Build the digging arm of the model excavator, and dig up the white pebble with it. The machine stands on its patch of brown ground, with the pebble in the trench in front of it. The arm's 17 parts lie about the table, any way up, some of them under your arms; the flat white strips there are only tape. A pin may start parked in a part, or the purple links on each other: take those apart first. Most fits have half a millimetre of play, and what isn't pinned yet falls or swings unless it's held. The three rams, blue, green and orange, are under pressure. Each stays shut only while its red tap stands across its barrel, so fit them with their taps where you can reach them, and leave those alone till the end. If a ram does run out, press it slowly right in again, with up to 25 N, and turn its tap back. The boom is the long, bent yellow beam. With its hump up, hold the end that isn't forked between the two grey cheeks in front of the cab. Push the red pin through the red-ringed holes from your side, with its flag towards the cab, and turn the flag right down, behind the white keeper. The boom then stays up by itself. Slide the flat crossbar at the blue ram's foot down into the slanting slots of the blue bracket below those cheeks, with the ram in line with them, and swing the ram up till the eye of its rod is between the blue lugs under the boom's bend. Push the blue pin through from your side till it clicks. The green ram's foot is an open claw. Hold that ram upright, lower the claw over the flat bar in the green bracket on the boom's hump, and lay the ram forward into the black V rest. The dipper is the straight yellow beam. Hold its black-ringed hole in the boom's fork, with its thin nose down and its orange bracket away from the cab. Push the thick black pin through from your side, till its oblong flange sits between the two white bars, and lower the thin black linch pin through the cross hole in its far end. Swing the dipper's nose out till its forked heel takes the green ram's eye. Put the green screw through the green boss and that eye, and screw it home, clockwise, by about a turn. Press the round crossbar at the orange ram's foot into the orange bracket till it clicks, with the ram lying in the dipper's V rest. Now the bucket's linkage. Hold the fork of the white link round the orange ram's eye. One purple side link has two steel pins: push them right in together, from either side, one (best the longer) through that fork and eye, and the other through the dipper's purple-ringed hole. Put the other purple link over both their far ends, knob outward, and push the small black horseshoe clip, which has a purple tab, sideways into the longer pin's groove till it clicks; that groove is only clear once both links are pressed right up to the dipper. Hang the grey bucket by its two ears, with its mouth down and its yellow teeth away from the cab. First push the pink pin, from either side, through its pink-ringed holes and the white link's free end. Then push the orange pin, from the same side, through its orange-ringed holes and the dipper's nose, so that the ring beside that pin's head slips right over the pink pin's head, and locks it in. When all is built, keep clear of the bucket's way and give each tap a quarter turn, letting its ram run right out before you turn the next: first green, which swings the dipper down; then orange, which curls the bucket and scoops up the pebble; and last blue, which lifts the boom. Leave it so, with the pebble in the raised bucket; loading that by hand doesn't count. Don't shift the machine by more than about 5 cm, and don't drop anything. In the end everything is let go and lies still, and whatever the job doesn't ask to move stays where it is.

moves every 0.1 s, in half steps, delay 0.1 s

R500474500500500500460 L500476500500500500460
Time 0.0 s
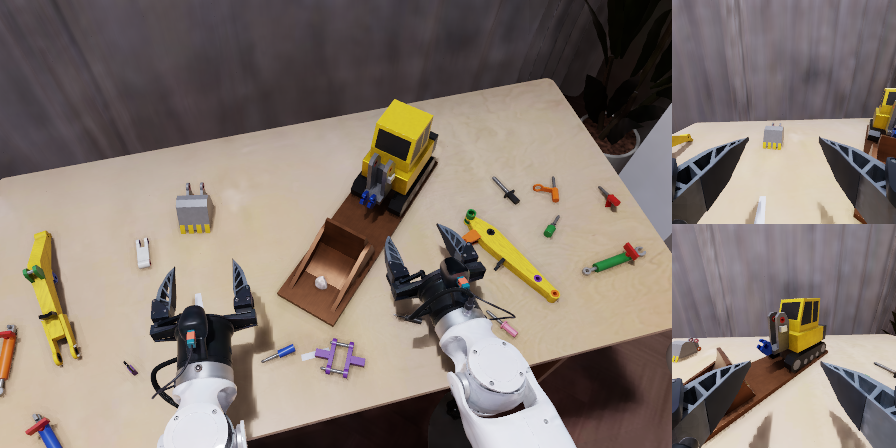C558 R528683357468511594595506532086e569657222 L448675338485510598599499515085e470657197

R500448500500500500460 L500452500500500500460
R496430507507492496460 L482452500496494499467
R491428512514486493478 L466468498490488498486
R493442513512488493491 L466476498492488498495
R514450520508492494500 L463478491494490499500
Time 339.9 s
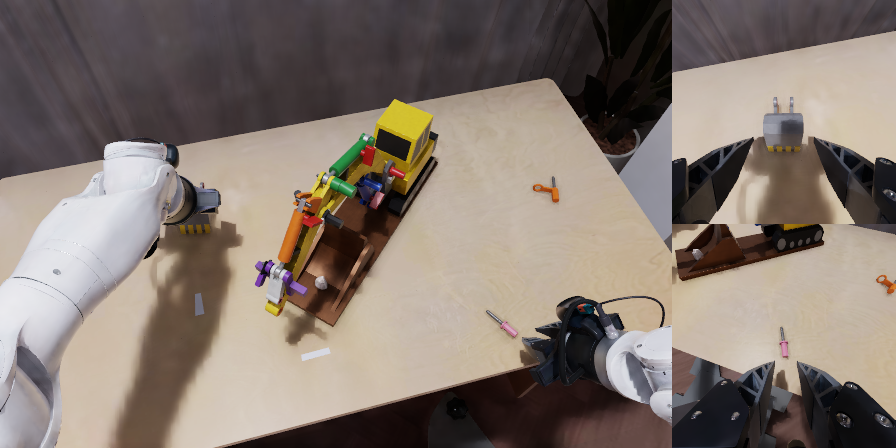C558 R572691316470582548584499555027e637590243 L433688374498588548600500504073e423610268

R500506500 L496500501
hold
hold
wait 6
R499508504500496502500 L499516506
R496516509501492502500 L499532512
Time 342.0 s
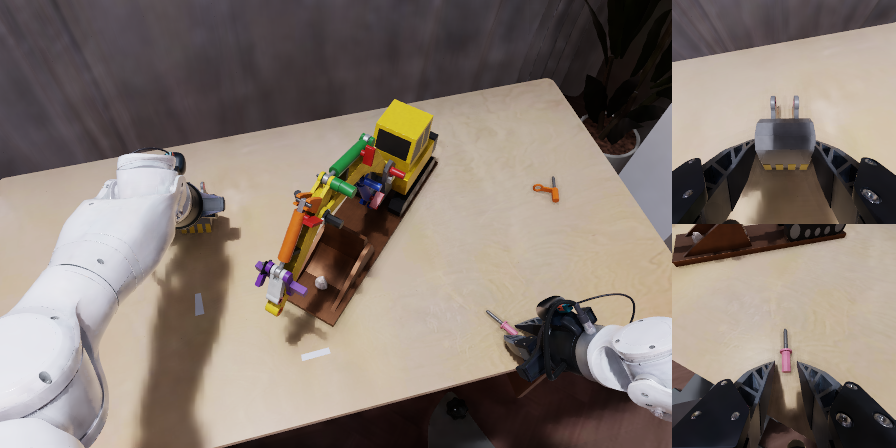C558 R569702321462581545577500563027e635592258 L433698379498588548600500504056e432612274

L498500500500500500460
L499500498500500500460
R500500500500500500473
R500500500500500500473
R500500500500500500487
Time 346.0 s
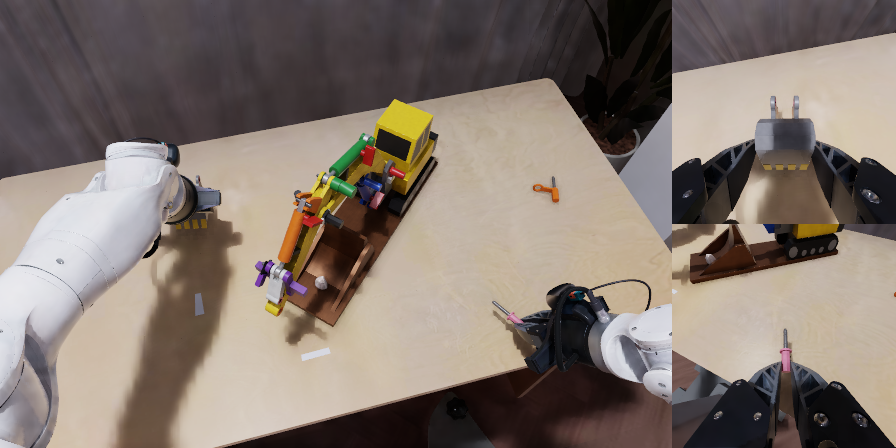C558 R569692321462581545577501563010e637591249 L433689375498588548600500504056e423607270

R470496489492496515491 L514488466499518506490
R457492484489496520491 L518482449496522507490
R445490479484496523491 L518478441496524509490
R441486478484496523491 L519476439498524508490
R441484478484494523491 L517478436499522506490
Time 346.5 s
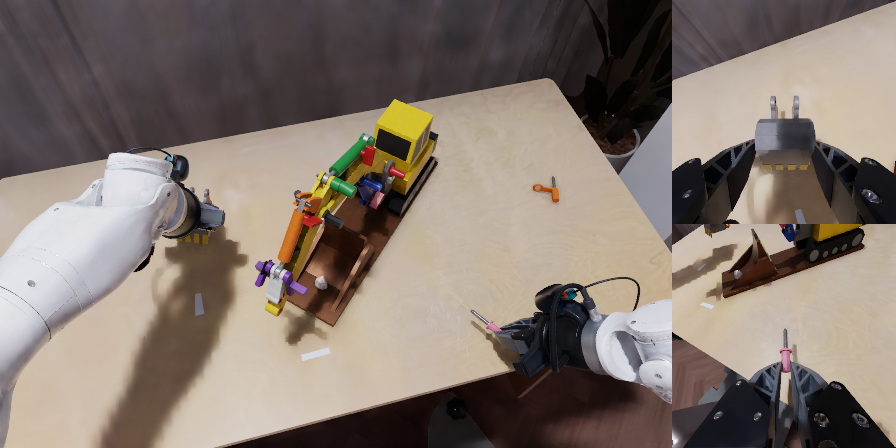C558 R558690316448578535574520565010e636591251 L437685365501588547599506487056e415603263

R440484476484494523491 L518480434497520505490
R441484478485494521491 L520480435495518503490
R440482474485494521491 L520478435496516501490
R442480476485494519491 L518480434498514501490e474468463
R442480476483494519491 L520480435498514501490e476468463
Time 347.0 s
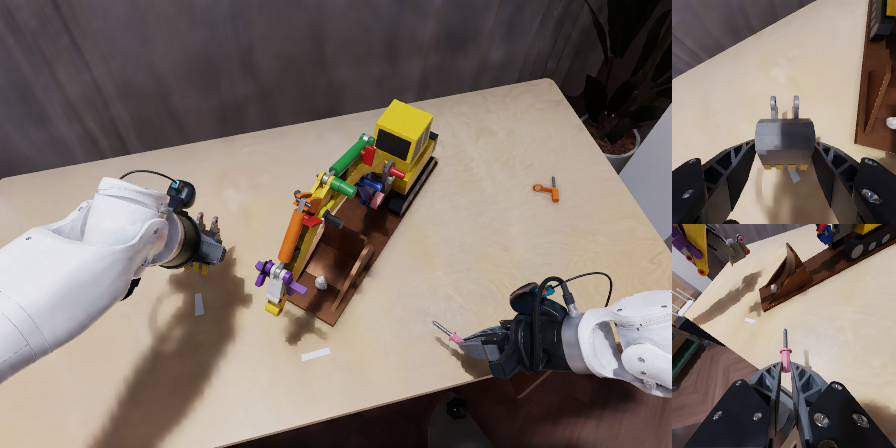C558 R542685310431569521563544564010e635591257 L442680348506590543595508471056e407598252

R440478478483492519491 L517480436496514501490
R441478480484492517491 L517480436496512499490
R442476484486494515491 L518480434496510499490
R442474486486494515491 L520480435494508499490
R439472488486494515491 L520480435494508499490
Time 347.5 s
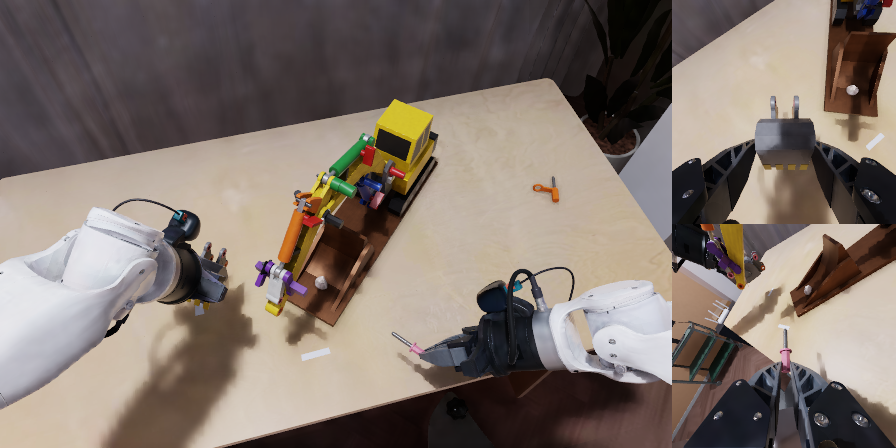C558 R524678303419558505549564558010e631592268 L448674329511592538592505460056e401592241

R440474492487494513491 L521480437497508497490e487478460
R440474494487492513491e479518538 L521478437497506497490e489478460
R441474498489492512491e477520538 L523478438497506497490
R438474502487496511491 L525478438495506495490
R439474506489496510491 L527478439495506495490
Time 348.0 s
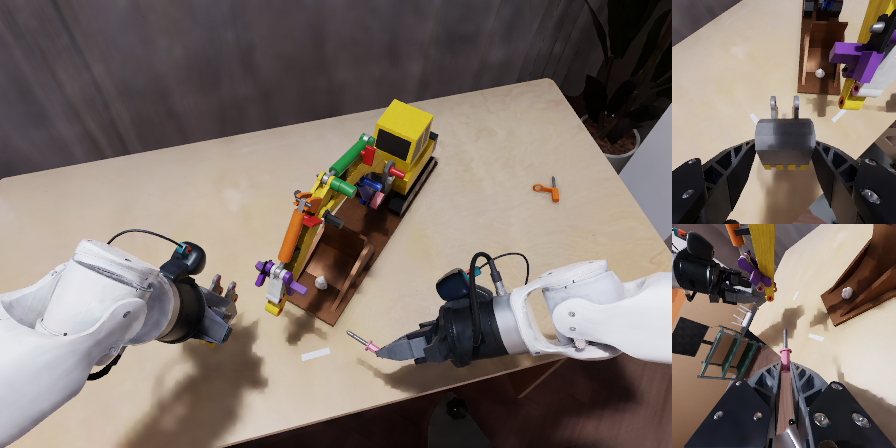C558 R510671302413548495539575553010e626595278 L453670315516593534589501455056e398589232

R444476509492494508491 L527478445497504497490
R467486509495496505491 L518484467
R472488514495498503491 L520486478500506500490
R468486515 L522486476500508502490
R468486515497498503491 L524488477500508502490e501480504
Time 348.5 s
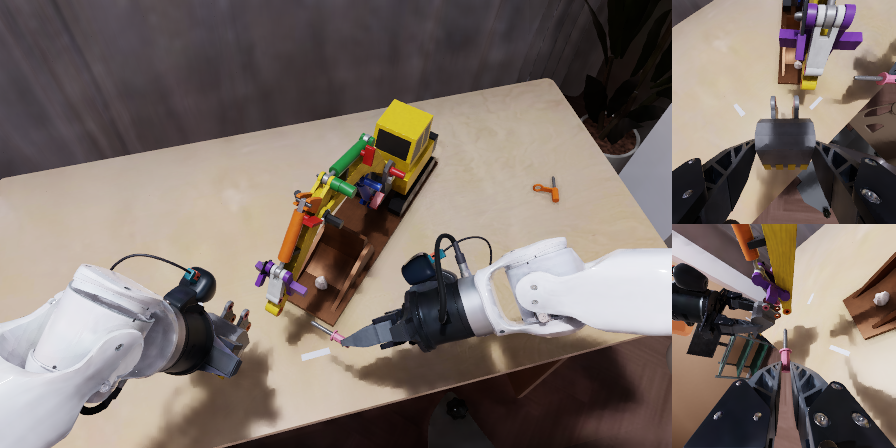C558 R499666304410543489533581549010e620596287 L459666304519593530587498451056e397588226

R477490511 L518490484500506502490e501478506
R483496512 L514496495
R483498510 L511500507500504502490
R486500509 L508502508
R488498509500500502491 L506500508500502502490
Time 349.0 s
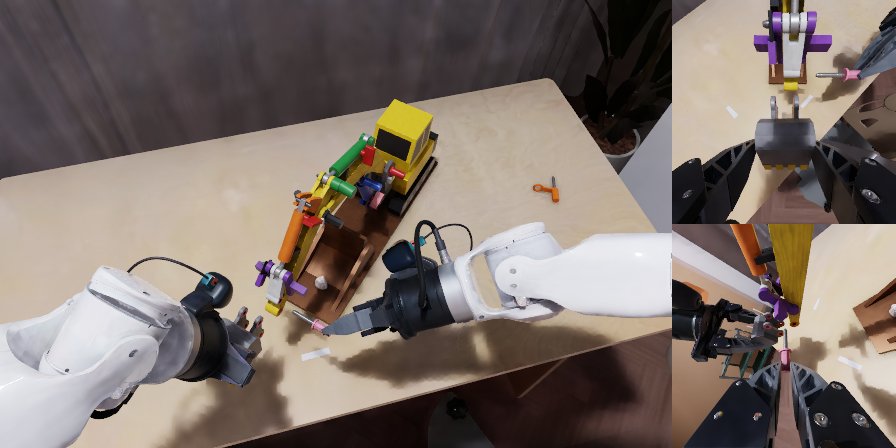C558 R493664307410542488531582548010e616596291 L463665302519594528585498448056e398585229

R488498509 L506500508
R488500509 L506500510501502502490e506478520
R490500506 L504500507e506474518
R495502505
hold
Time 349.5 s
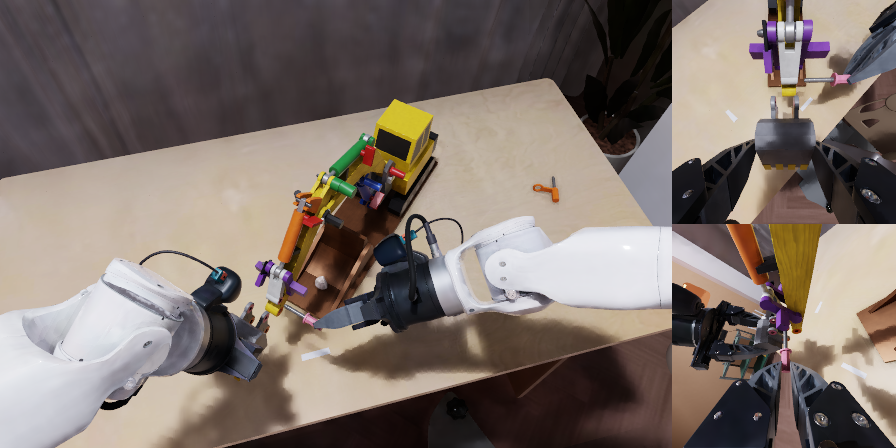C558 R491663309410541488530582548010e613597293 L465665304519594528585499447056e399582233

hold
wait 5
L504498501498500501490
L509496504493500504490
L509494506493500504490
L508490508495500505490
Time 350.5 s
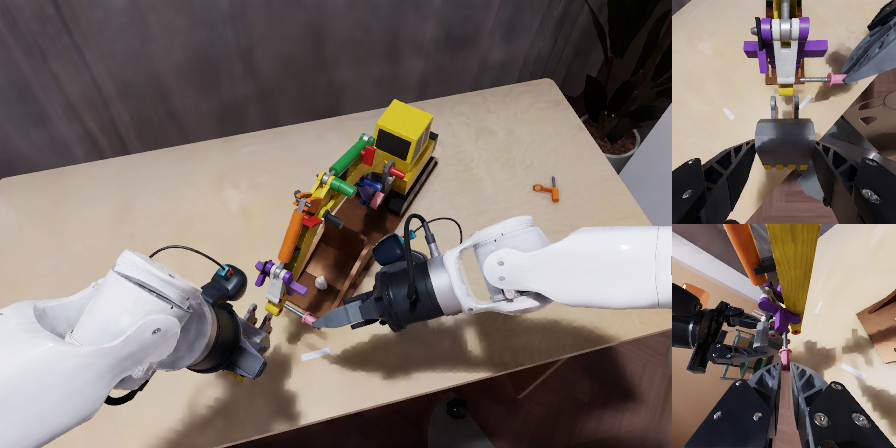C558 R491663309410541488531582548010e613597293 L466665304517596524585498447056e400579237

L506494510e516462528
L505496512500500502490e516460526
L500500508
L502502509
L503502507
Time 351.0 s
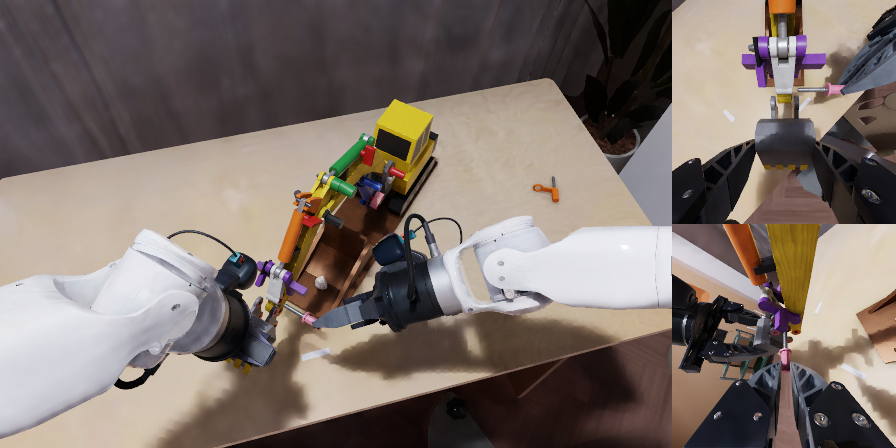C558 R490663309410541488531582548010e613597293 L468664306515596523585499447056e403574242

L503502503e509478512
L503500503e511472513
L499500504
L499500504
L501500504
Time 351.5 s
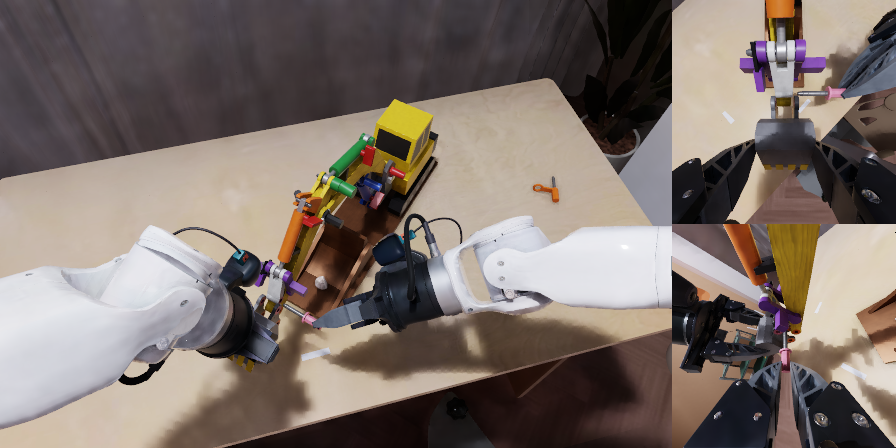C558 R490663309410541488531582548010e613597293 L468664306515596522585499447056e405570244

L503500507e512480511
L503502505e513476513
L499500504
L500500502
L501502504
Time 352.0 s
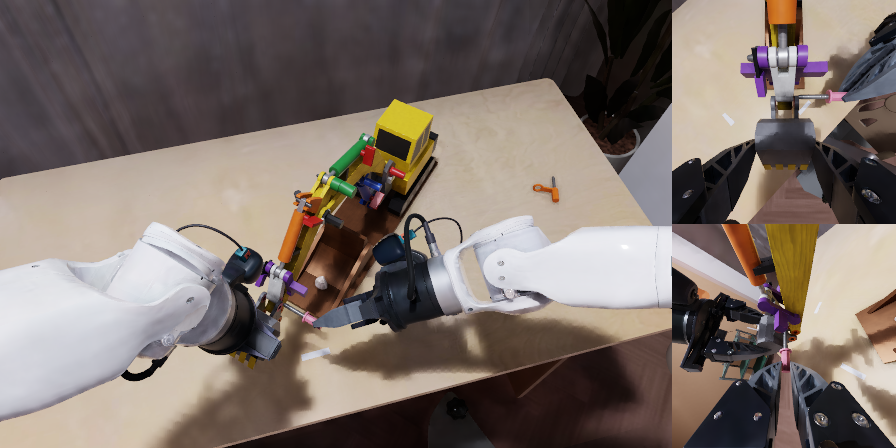C558 R491663309410541488531582548010e613597293 L469664308515596522585499447056e407567246

L503502505e512484511
L503502505e513480513
L501500504
L503502507
L503502507
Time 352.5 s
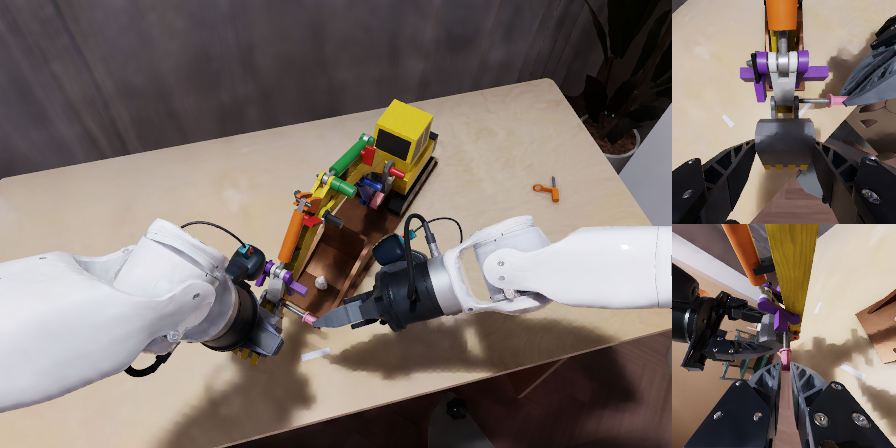C558 R491663309410541488531582548010e613597293 L469665309515596522585499447056e409564248

L503502505
L505500505e512486511
L503500503e510486509
hold
hold
